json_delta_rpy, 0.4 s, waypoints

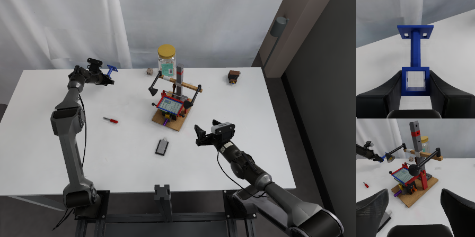R 259 -157 203, 84 45 -31, 40 -89 -22, 77. L 615 332 61, 59 -20 -78, -34 -94 -1, 36. Camera -142 -38 951, 50 -1 -87, -1 -100 1

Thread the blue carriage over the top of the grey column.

{"right": {"position": {"x": 3.9, "y": -3.1, "z": -0.5}, "rotation": {"roll": 2.9, "pitch": 3.3, "yaw": -2.4}, "grip": 0.79}, "left": {"position": {"x": -0.6, "y": -11.2, "z": 24.6}, "rotation": {"roll": 3.3, "pitch": -3.1, "yaw": -0.5}, "grip": 0.00}}
